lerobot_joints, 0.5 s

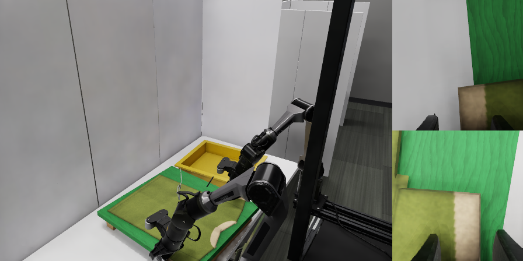R joints 60 101 -58 -28 46 69, 237 -57 101, 37 -2 -93, 12 -99 7, 29. L joints 11 74 -28 -10 27 30, 246 342 97, 37 0 -93, -17 -98 -7, 29. Camera -238 874 866, 51 -74 -43, -82 -57 0
{"right_j1.pos": 59.5, "right_j2.pos": 101.1, "right_j3.pos": -57.7, "right_j4.pos": -27.9, "right_j5.pos": 46.4, "right_j6.pos": 68.7, "right_grip.pos": 29, "left_j1.pos": 10.9, "left_j2.pos": 73.7, "left_j3.pos": -28.3, "left_j4.pos": -9.9, "left_j5.pos": 26.6, "left_j6.pos": 30.1, "left_grip.pos": 30}

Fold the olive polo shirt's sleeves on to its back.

{"right_j1.pos": 59.5, "right_j2.pos": 102.2, "right_j3.pos": -57.5, "right_j4.pos": -28.3, "right_j5.pos": 46.2, "right_j6.pos": 69.3, "right_grip.pos": 0, "left_j1.pos": 11.2, "left_j2.pos": 74.0, "left_j3.pos": -27.4, "left_j4.pos": -11.4, "left_j5.pos": 26.7, "left_j6.pos": 32.0, "left_grip.pos": 0}
